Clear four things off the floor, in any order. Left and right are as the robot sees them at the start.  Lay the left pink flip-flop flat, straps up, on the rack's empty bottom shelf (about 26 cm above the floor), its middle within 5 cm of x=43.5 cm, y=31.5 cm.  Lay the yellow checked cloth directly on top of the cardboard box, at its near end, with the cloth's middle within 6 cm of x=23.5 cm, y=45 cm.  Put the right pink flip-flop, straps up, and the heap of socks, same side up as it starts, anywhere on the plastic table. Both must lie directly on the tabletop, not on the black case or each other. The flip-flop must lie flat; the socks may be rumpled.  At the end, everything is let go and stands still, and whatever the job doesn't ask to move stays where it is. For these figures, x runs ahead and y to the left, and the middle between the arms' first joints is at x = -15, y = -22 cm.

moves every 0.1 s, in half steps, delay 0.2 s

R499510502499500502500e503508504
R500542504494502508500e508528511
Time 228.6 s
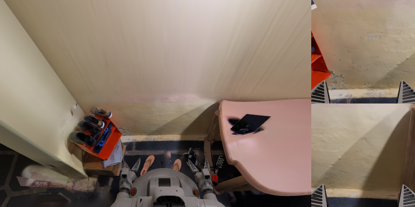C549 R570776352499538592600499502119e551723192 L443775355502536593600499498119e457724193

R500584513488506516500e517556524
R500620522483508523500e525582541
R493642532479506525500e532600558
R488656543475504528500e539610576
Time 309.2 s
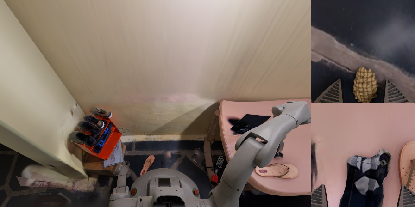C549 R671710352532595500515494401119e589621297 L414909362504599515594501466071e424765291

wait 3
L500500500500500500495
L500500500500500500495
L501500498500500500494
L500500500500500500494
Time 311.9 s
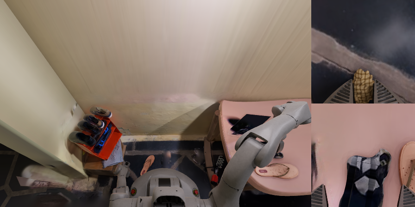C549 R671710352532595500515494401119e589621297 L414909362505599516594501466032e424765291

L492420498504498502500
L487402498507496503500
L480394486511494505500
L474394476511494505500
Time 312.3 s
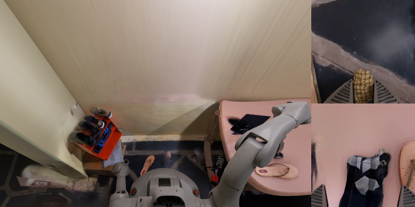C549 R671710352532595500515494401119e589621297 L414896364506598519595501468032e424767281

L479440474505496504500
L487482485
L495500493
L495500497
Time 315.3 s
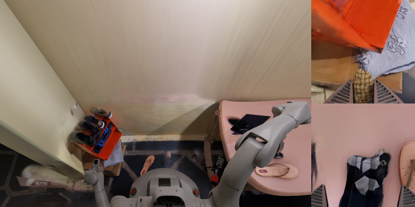C549 R671710352532595500515494401119e589621297 L360840359484588545599515506032e414762252

L458502529504496500500
L447512532503496499500
L435514538504494497500
L459504531
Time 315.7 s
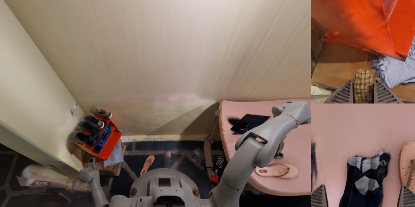C549 R671710352532595500515494401119e589621297 L349841363483587546598514510032e410761258

L469516527503498499500
L472532526501498498500
L474534527
L478524527501498498500
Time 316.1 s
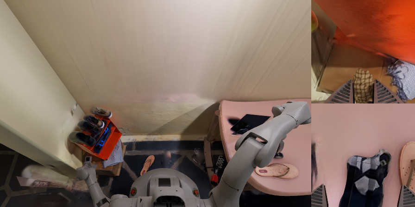C549 R671710352532595500515494401119e589621297 L340845367482587545598513513032e407760266

L486514520
L496512518
L500514513501502498500
L503516512499502497500
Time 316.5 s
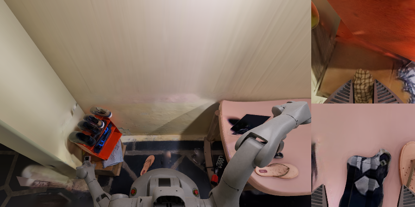C549 R671710352532595500515494401119e589621297 L336851369482588544598513515032e405758271

L503510512
L501508512
L502508510500500500500
L504508511
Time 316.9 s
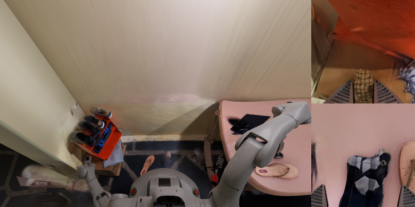C549 R671710352532595500515494401119e589621297 L336854369483589543598512514032e404757274

L501508512
L500506509
L502502510
L502498510
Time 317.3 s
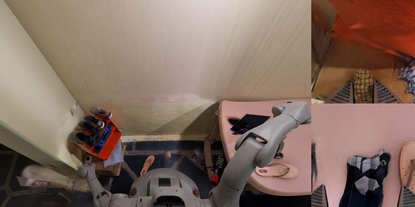C549 R671710352532595500515494401119e589621297 L336856370483589542598512514032e404757275

L503498508
L503498508
L503498508
L501498507
L502500505
hold
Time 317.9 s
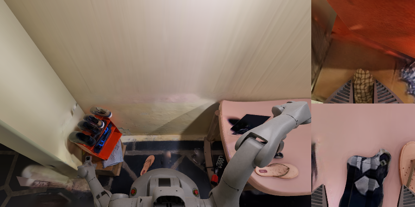C549 R671710352532595500515494401119e589621297 L336856371483589542598513514032e404757275

hold
hold
L500500500498500499524
L500500500498500499524
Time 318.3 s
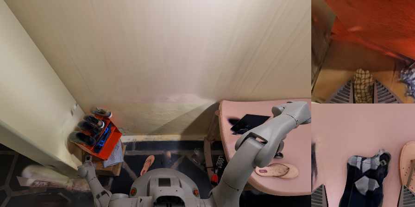C549 R671710352532595500515494401119e589621297 L336856371483589543598512514032e404757275

L498498499500500500516
hold
L500500496
L500502496
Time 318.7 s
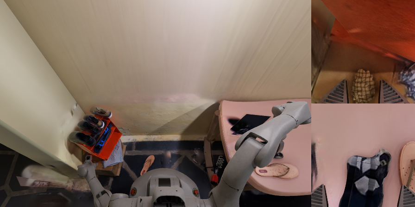C549 R671710352532595500515494401119e589621297 L336856372483589543598512514054e404757276

hold
L503472490498502499500
L506444483499504497500
L527434466498510499500
L552440447496514498500
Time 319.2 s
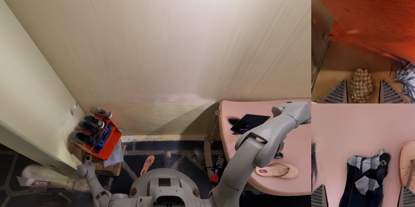C549 R671710352532595500515494401119e589621297 L338852371485589543599511513055e404757273

L562464443496512498526
L560486449496510500526
L563496452496510498514e503496437
L541500469496506498500e495488455
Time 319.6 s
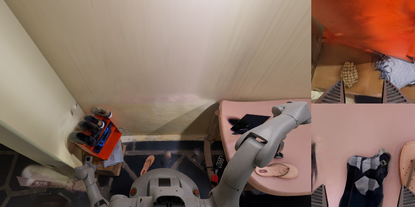C549 R671710352532595500515494401119e589621297 L348842364490589543600509504072e403757262

L540502468496506500500
L553498468498510499500
L569500462499512497500
L547504471499506497500
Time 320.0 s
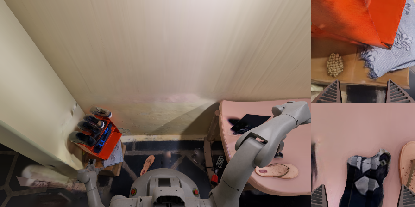C549 R671710352532595500515494401119e589621297 L357841357493590542600508499078e404756253

L547502471499506497500e498488462
L559500469497508496500e499484455
L559502460496510498500
L542502473498508499500
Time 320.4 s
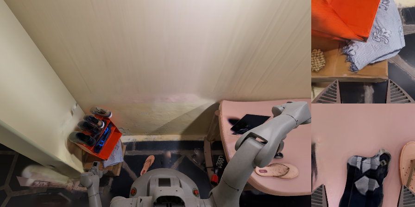C549 R671710352532595500515494401119e589621297 L368841352497590543600506494078e407756245

L540502477498506499500
L539500483499506497500
L535500481e498488477
L527502484498504499500e494486480
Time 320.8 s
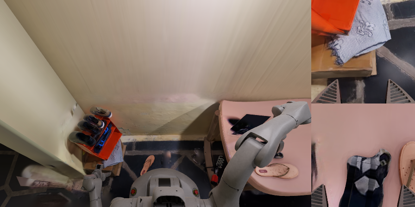C549 R671710352532595500515494401119e589621297 L376840347500591542599505489078e408754239

L520502485
L517500488500504500500
L515500492
L514500493
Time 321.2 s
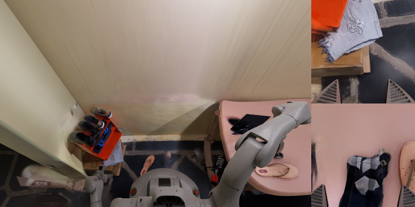C549 R671710352532595500515494401119e589621297 L381840344502591541599504486078e408753235

L512498497500502500500
L512500497e494492495
L512500494498504499500
L508500493
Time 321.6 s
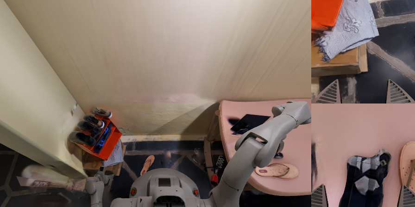C549 R671710352532595500515494401119e589621297 L384840343502591541599504486078e409752233

L505500498
L504500500
L504500500
L504500500
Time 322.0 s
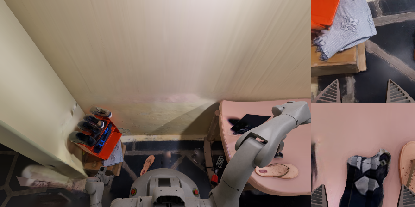C549 R671710352532595500515494401119e589621297 L385840342503591541599504484078e407751233

L504500502
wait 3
L509506504e504504502
L533520520501502494500e504512515
L563538539500502487500e503522535
L594552558501504480500e505530555
L619560575500508478500e505534573
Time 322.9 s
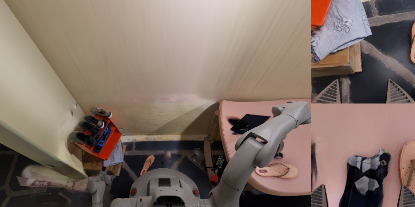C549 R671710352532595500515494401119e589621297 L390843344507591540598500483078e408753235

L642566583498510477500e508536590
L659562589496512476500e509534606
L670558585492514479500e510528618
L668554576491518482500e513520626
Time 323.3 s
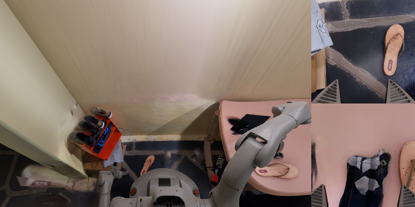C549 R671710352532595500515494401119e589621297 L419857356525590536596483477078e409759250

L658550564488520488500e517512632
L638546555487520494500e519500633
L612540544487518500500e519490631
L575538534486516507500e520480625
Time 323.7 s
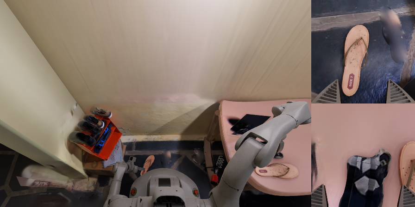C549 R671710352532595500515494401119e589621297 L455871366540589523589468466078e412763273

L541534526487516514500e519470618
L508530524489514519500e519464609
L478526527490510522500e518460597
L456520528491508523500e517460586
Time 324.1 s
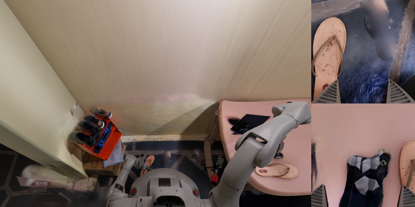C549 R671710352532595500515494401119e589621297 L472880368538592507585468458078e417759297

L444512529494506522500e513462570
L442504528498504519500e508466553
L450500525499502515500e506474538
L465498519499500511500e504482524
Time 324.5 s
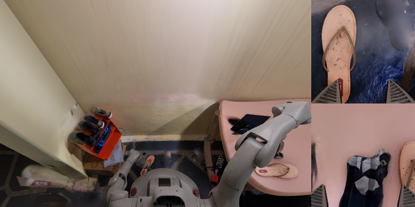C549 R671710352532595500515494401119e589621297 L465885369525597498586477454078e420752312

L483496512e501492512
L496496509
L499498506
L499498506
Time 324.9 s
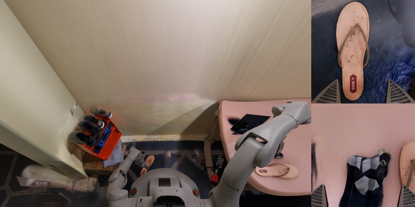C549 R671710352532595500515494401119e589621297 L459885371519598497587482454078e421749316

L500500504
L500500504
hold
hold
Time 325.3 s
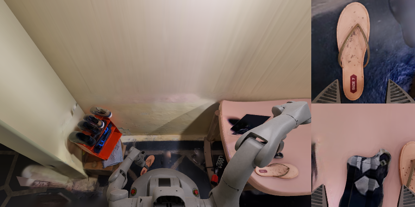C549 R671710352532595500515494401119e589621297 L459885371519598497587482454078e421749317

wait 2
L496516505511500505500
L493532505518500509500
L495550491522500510500
L491556491523500511500
L497560488517500506500
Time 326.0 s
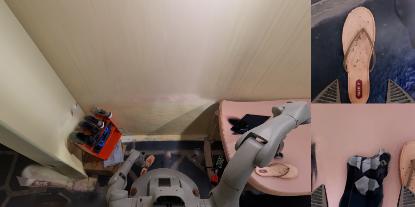C549 R671710352532595500515494401119e589621297 L458889374514599506588490454079e421753312

L500558487508500502500
L499548493504500502500
L499536497503500504500
L500526504
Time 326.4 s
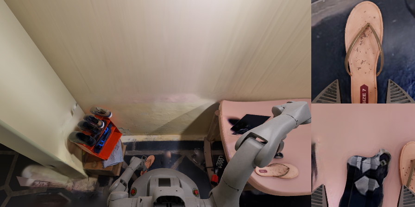C549 R671710352532595500515494401119e589621297 L457899373510598516588499453079e423758305

L500522504
L498516504
L500512504
L501512503
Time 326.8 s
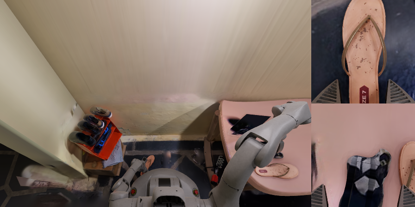C549 R671710352532595500515494401119e589621297 L457905373509598517589500453079e426759307

L501510503
L501510503
L499510502
L501506503
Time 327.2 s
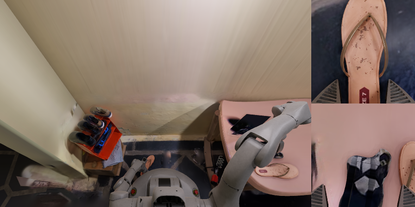C549 R671710352532595500515494401119e589621297 L457907373509598517589500454079e428758308

hold
hold
hold
hold
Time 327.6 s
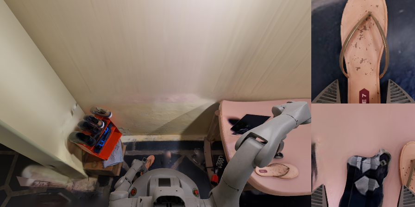C549 R671710352532595500515494401119e589621297 L457908373509598517589500454079e430758309

L499500502500502500460
L500500500500502500460
L497500501502500501460
L497500501500500500460
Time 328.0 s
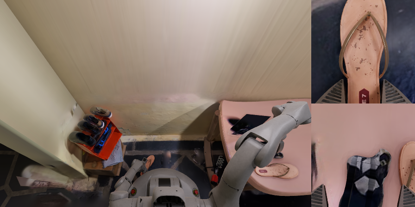C549 R671710352532595500515494401119e589621297 L457908373509598517588500453058e430758310

L497502496500500500460
L498500499500500500460
L500474500
L499450497
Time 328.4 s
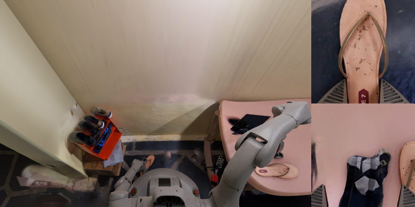C549 R671710352532595500515494401119e589621297 L457908373509598518588500453054e429758309

L483426494503494499490
L469414492504488500490
L454418489506484501490
L452428488508482502490
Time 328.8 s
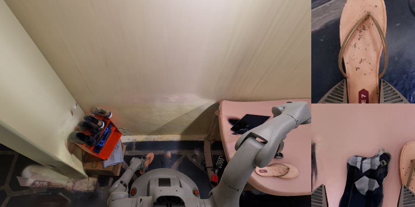C549 R671710352532595500515494401119e589621297 L457899376509598520589501454054e422759303

L472464484504490500490
L497496479
L504506487
L505502494
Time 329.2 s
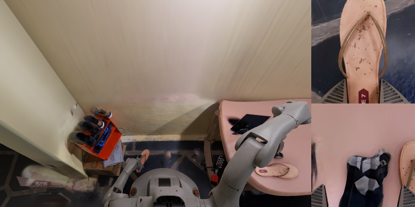C549 R671710352532595500515494401119e589621297 L447884376505596527593505464054e413760290

L506500496
L506500496
L504500497
hold
hold
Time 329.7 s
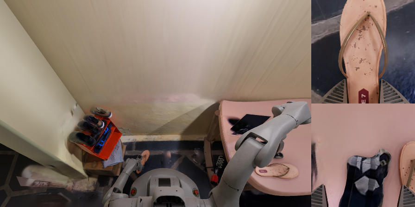C549 R671710352532595500515494401119e589621297 L448885375506596526593504464054e413760289

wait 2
L476490508506498492490
L449480518513498482490
L418456523522498477490
L409440519525496476490
L408430512520488481490
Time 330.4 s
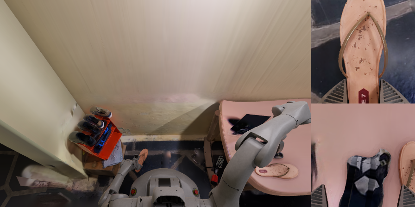C549 R671710352532595500515494401119e589621297 L445882377513594530594499465054e408758287

L416426504515484483490
L429420506511478487490
L433418506504472491490
L440418509498468495490
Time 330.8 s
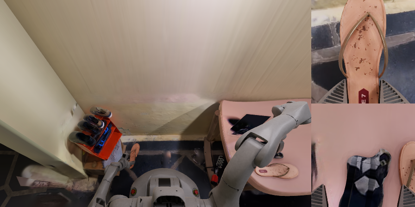C549 R671710352532595500515494401119e589621297 L425865383524585547596488474054e395749272

L445418514494468499490
L444420524491468505490
L440418538489468508490
L446432543490474511490
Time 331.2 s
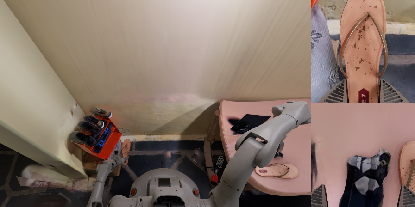C549 R671710352532595500515494401119e589621297 L411848386514585551599486496054e394748266

L452448544492480512490e509504569
L451456543492482512490e485474568
L456472528495488511490
L447478528493492514490
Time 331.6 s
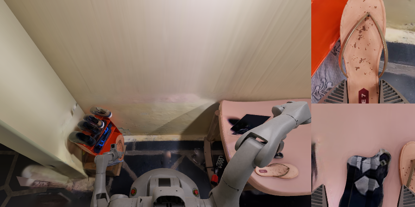C549 R671710352532595500515494401119e589621297 L402837391501589546599493513054e398752274

L443486526489494519490e482462565
L429476537488494521490
L445476531496494513490
L457486524493498514490
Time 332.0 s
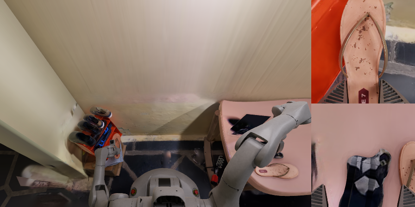C549 R671710352532595500515494401119e589621297 L391834396487592538598506520054e395746286

L458502513487500518490e493460556
L451494519487498518490e493454561
L455486521494496513490
L468490520490498515490
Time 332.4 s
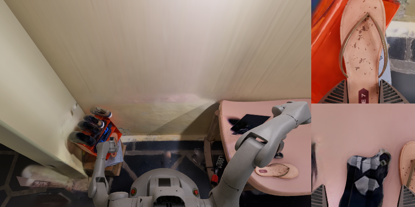C549 R671710352532595500515494401119e589621297 L383834399477592530597518519054e394740297

L475500515486500520490
L481498516487500518490e518472560
L485498513494498513490e508472539
L489496515499498506490
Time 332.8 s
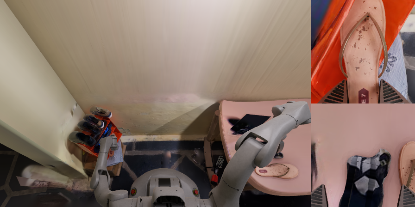C549 R671710352532595500515494401119e589621297 L378835400466592522594530517054e396735307

L489500510
L491504509500498504490
L490506506
L495506506e499482515
